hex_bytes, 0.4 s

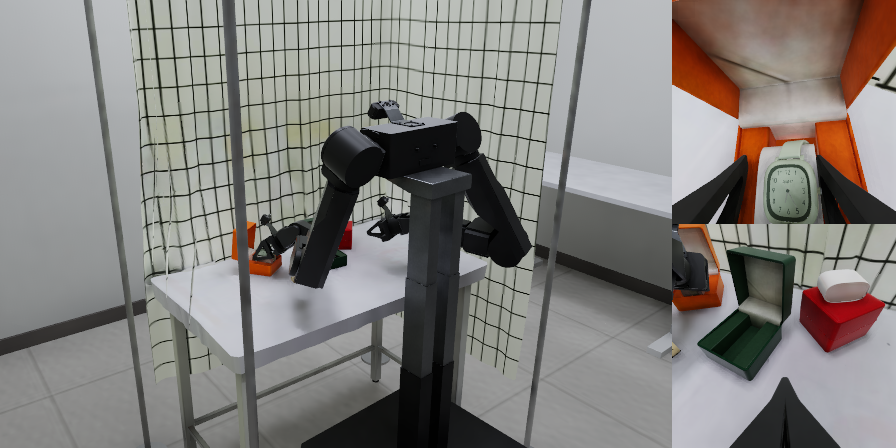R 116 718 1882, -79 40 45, 50 0 87, 0. L -256 782 1830, -79 60 15, 32 18 93, 54. Camera 834, 0 34 94, 100 0 0

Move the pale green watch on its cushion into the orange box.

800800800800800800FFF9007CA7197FD7CE8037E6
